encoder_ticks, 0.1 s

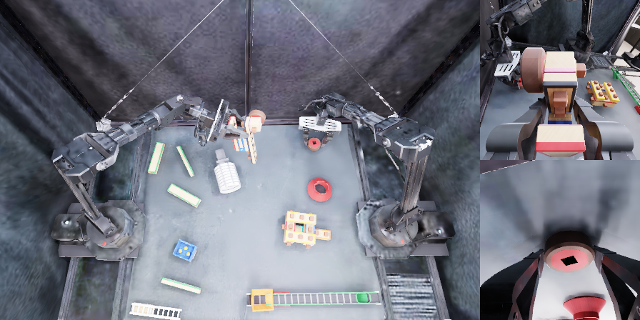R joints -63 27 6 10 69 33, 333 -255 14, -26 4 -97, -16 -99 0, 51. L joints 51 15 8 -80 61 -89, 261 10 248, -26 -91 -33, -95 19 24, 31. Camera -188 18 1056, 40 2 -92, 0 -100 -2
1333,2354,2116,2160,2833,2420,51,2628,2216,2139,1141,2742,1039,31

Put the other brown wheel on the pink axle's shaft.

1334,2338,2110,2159,2854,2425,10,2623,2227,2131,1144,2745,1014,0
